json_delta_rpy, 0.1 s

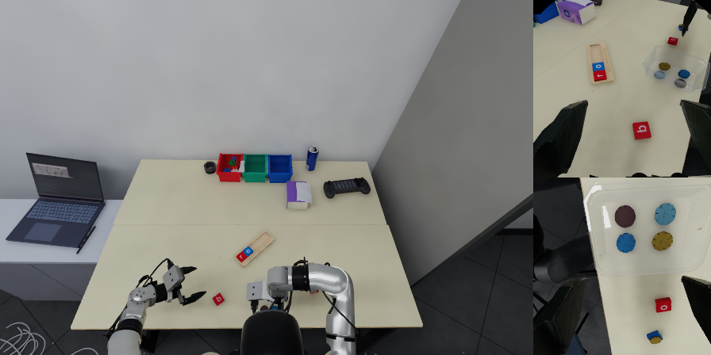R 218 -22 114, 4 0 -100, 100 -6 4, 83. L 269 226 164, 43 -80 -42, -88 -48 2, 83. Camera -48 17 1029, 65 -2 -76, -3 -100 0

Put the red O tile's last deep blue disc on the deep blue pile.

{"right": {"grip": 1.00}}
